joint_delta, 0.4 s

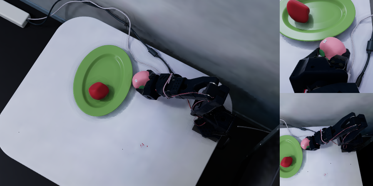R joints -4 -16 65 3 272, 214 7 28, 63 3 -78, 6 -100 0, 54. Camera -6 416 1382, 15 -27 -95, -88 -48 0

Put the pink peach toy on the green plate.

R503399426664497460
